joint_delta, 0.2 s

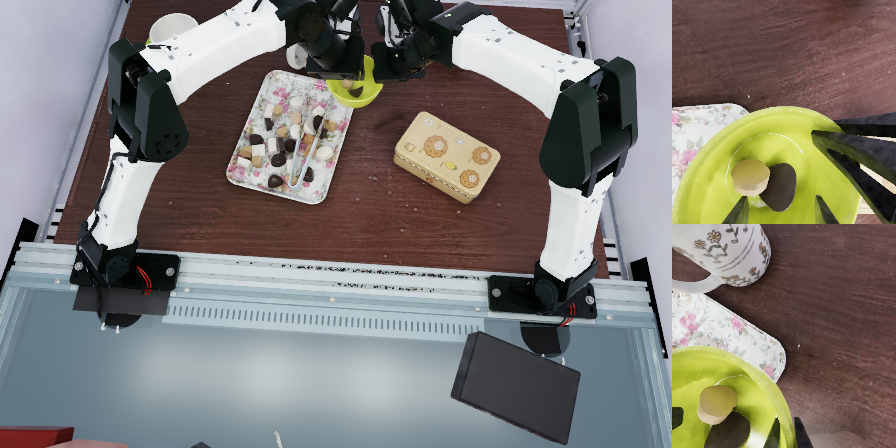R joints 39 119 101 -39 -4 23, 412 -64 117, 37 38 -85, 33 -91 -26, 8. L joints -45 133 127 -56 6 -34, 388 -11 137, 27 -41 -87, -26 -90 34, 40. Camera -157 -6 780, 34 1 -94, 6 -100 1

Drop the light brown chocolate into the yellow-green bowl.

R500500500500500500494 L512445499457505511503
